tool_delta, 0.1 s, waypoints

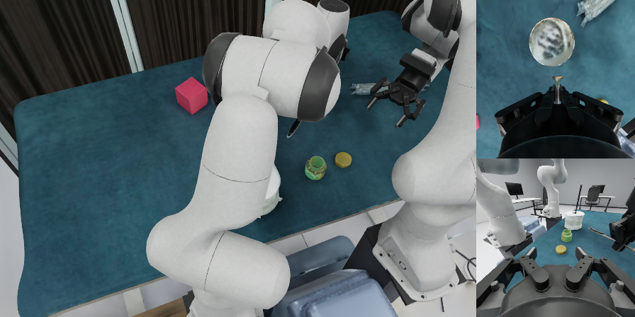R 402 935 755, -64 35 -68, -73 1 69, 85. L 223 967 849, 0 100 -1, 84 -1 -55, 7. Camera 1055, 0 84 55, 100 0 0

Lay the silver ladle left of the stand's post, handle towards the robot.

R500500499500501499501 L498498498500500501493
